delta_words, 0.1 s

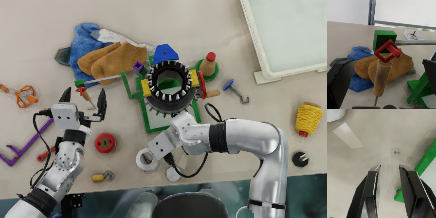R 46 884 158, 1 100 1, -56 0 83, 21. L -185 758 248, 12 15 98, 98 -16 -10, 80. Camera 927, 0 96 26, 100 0 0

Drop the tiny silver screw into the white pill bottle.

R left 7 up 1 away 6 cw 1 tipleft 1 close 1 L left 8 up 2 away 1 tipaway 4 cw 8 tipright 1 open 1
